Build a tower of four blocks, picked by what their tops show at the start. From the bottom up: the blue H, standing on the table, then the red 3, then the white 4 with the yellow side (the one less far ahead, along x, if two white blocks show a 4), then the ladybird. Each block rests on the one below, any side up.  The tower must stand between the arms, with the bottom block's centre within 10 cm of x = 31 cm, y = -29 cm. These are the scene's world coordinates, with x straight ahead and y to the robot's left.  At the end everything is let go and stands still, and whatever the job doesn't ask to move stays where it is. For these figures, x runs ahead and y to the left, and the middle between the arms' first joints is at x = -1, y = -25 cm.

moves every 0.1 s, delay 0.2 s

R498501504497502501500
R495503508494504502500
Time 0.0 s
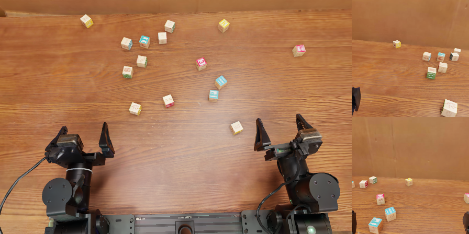C571 R562645301485501599599501515097 L440651296494510599599492507096

R492505518488511505495
R492500526484518508495
R494499535478526510492
R497498540477533512494
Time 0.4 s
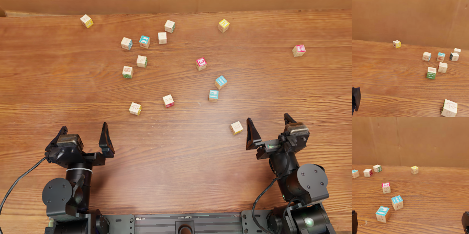C571 R555652305484519597599505515092 L440651296494510599599492507096

R495498541477536514492
R492500541478537516495
R488499542480537518492
R482499544482536519494
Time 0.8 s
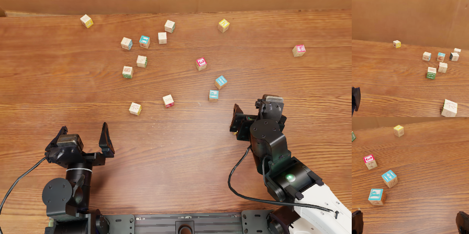C571 R550662315510558581598506484082 L440651296494510599599492507096

R477505545482534520492
R474511547481533520495
R471519548480531520493
R470524549480530519495
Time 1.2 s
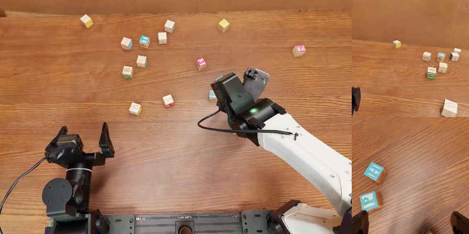C571 R545668326527582551586502450072 L440651296494510599599492507096

R473526545483525517495
R475526541487521515500
R483519530492515512500
R488513524496511509500
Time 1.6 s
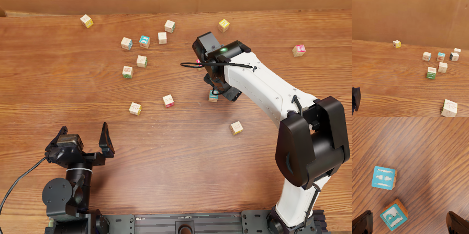C571 R537679340525595519568496427066 L440651296494510599599492507096

R493505515499507506500
R496500512501504503500
R498498508502502501500
R500498508
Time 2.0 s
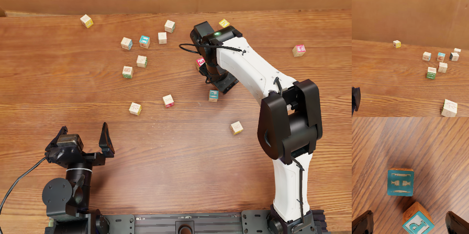C571 R534682343521597513563497423066 L440651296494510599599492507096

R500498507
R500498507
R500498507
R501499505
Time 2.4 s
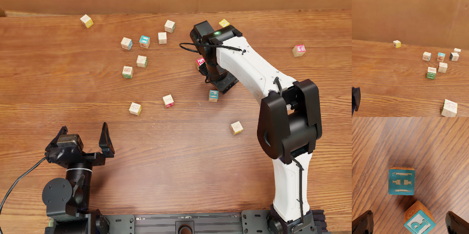C571 R534682344521597514563498422066 L440651296494510599599492507096

R502500503
R502500501
hold
hold
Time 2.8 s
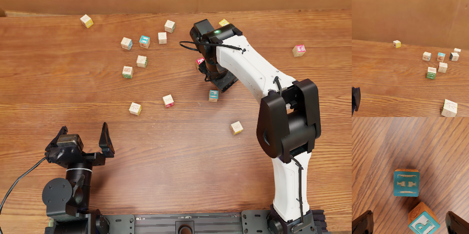C571 R534682345521597515563498422066 L440651296494510599599492507096

hold
R504503504
R507506507500501500500
R510518509
R511528510500501500500
R508531506
R507532497497499499500
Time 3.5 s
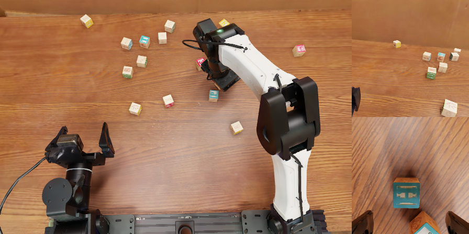C571 R537686349520597516560501420066 L440651296494510599599492507096

R505527493496498498500
R505521492496498498500
R504514492496498499500
R504510493497498499500
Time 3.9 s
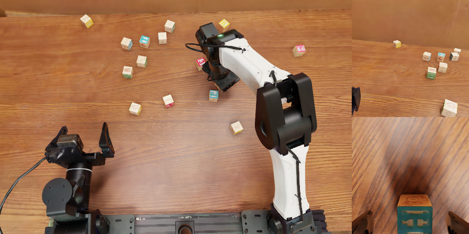C571 R538692350521597516559501419066 L440651296494510599599492507096

R503509493497497499500
R503509493497497499500
R502509492497497499500
R502509492497498499500
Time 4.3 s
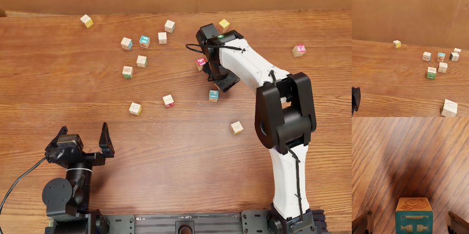C571 R538692350521597516559501419066 L440651296494510599599492507096

R502506494497498499500
R500503497
R500502498
R500502498
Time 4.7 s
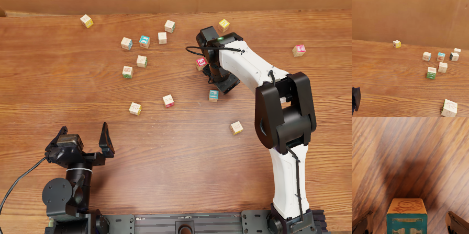C571 R539694349521597514561498421066 L440651296494510599599492507096

R500502498
R500501498
hold
hold
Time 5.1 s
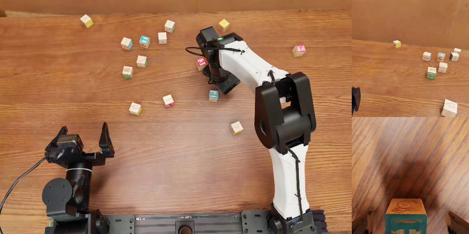C571 R539695348521597514561498421066 L440651296494510599599492507096

hold
R500500500500500500460
R500500500500500500460
R500500500500500500474
R500500500500500500489
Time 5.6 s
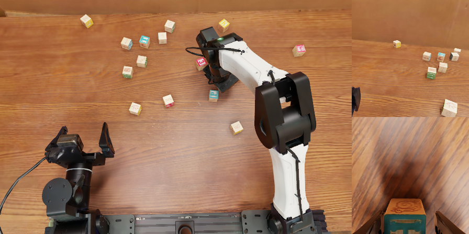C571 R539695348521597514561498421030 L440651296494510599599492507096

R500500500500500500490
R500500500500500500490
R500493500
R500486500
R499467502501498501490
R498449504502496501490
